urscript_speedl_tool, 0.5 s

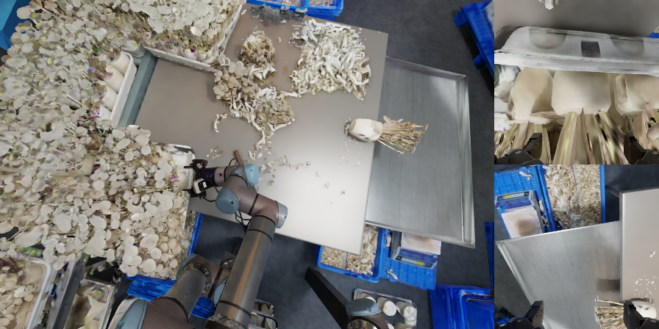R 687 598 -247, 20 87 45, -92 1 38, 87. L -264 842 92, -90 43 0, 0 -1 -100, 88. Camera 1026, -1 98 18, 100 1 0

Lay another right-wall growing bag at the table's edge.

speedl(in_tool([0.000, 0.000, 0.000, 0.00, 0.00, 0.00]), a=5) # right
rq_move(1) # right
speedl(in_tool([-0.004, 0.000, 0.021, -0.07, 0.00, -0.03]), a=5) # left
rq_move(0) # left
